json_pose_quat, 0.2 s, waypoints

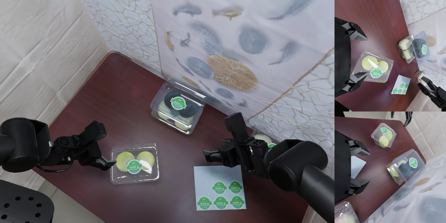R 404 8 141, 1 54 -84, 87 -43 -26, 75. L 213 307 125, 43 -36 -83, -52 -85 10, 95. Camera 178 53 980, 28 18 -94, 53 -85 0
{"right": {"position": [0.404, 0.008, 0.141], "rotation": [0.241, -0.832, -0.479, -0.145], "gripper": 0.075}, "left": {"position": [0.213, 0.307, 0.125], "rotation": [0.122, 0.925, -0.245, 0.265], "gripper": 0.095}}

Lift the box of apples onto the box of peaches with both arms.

{"right": {"position": [0.382, 0.034, 0.141], "rotation": [0.278, -0.846, -0.423, -0.164], "gripper": 0.078}, "left": {"position": [0.208, 0.310, 0.127], "rotation": [0.138, 0.935, -0.139, 0.296], "gripper": 0.094}}
